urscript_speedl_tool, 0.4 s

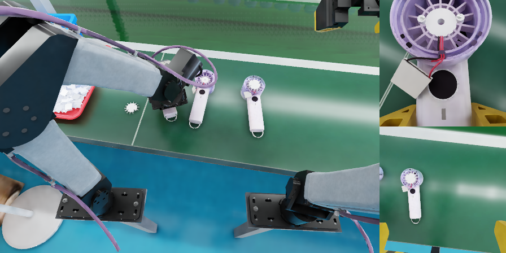R 287 240 348, 2 89 46, 100 0 -4, 93. L -86 514 409, -17 80 57, 96 2 26, 39. Camera 549, -2 86 51, 100 2 0

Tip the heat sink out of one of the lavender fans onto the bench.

speedl(in_tool([0.000, 0.000, 0.000, 0.00, 0.00, 0.00]), a=5) # right
rq_move(0) # right
speedl(in_tool([-0.020, 0.001, 0.018, 0.00, 0.00, 0.00]), a=5) # left
rq_move(167) # left
